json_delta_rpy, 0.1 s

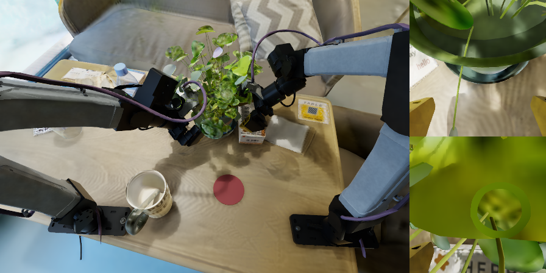R 317 -94 76, -7 68 -73, 100 1 -9, 94. L 280 71 72, 44 -47 -77, -77 -63 -6, 94. Camera -81 2 555, 54 3 -84, 4 -100 -1

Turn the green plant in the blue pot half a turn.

{"right": {"position": {"x": 16.4, "y": 5.7, "z": -0.8}, "rotation": {"roll": 1.0, "pitch": -0.2, "yaw": 7.5}}, "left": {"position": {"x": -9.0, "y": -11.3, "z": 0.6}, "rotation": {"roll": -0.9, "pitch": -0.6, "yaw": 6.8}}}
